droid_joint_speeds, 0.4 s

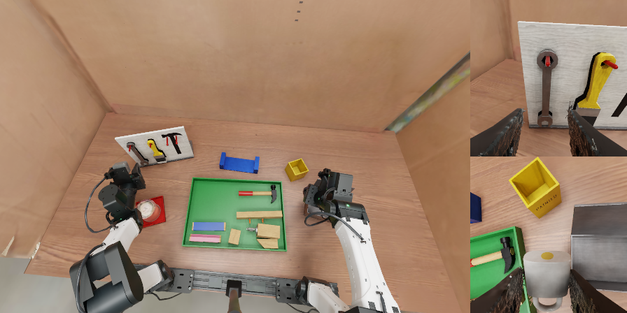R joints -6 76 57 -42 -6 9, 330 -264 155, 50 6 -86, -18 -97 -17, 38. L joints 33 81 27 44 16 2, 367 433 179, 94 28 -19, 29 -96 1, 43. Camera 62 10 881, 48 3 -87, 8 -100 1

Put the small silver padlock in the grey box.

[-0.36, -0.06, -0.23, 0.35, -0.05, -0.33, 1.00, 0.00, 0.00, 0.00, 0.00, 0.00, 0.00, 0.55]
